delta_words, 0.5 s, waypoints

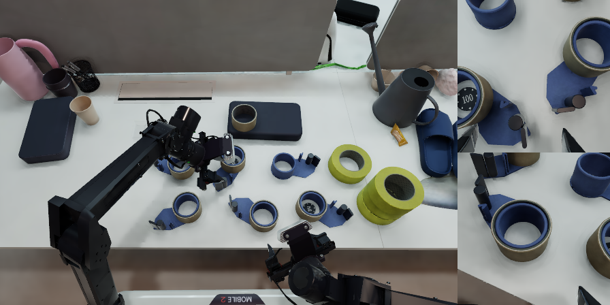R 127 727 176, -31 61 73, 92 -1 40, 87. L -39 707 370, 60 80 3, 5 0 -100, 63. Camera 849, -2 86 51, 100 2 0

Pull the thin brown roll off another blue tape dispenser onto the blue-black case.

R near 1 tipaway 0 open 1 L left 10 up 4 near 38 tipnear 1 cw 10 tipleft 1 close 3
